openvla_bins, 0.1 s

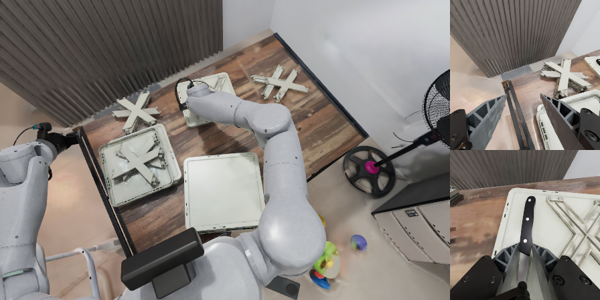R -139 -208 1056, -21 -14 97, 92 -36 14, 20. L -552 -54 840, -11 -39 91, 99 -15 6, 57. Camera 935, 0 -37 -93

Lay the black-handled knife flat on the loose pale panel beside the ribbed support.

128 128 128 128 128 128 0 128 128 128 128 128 128 177
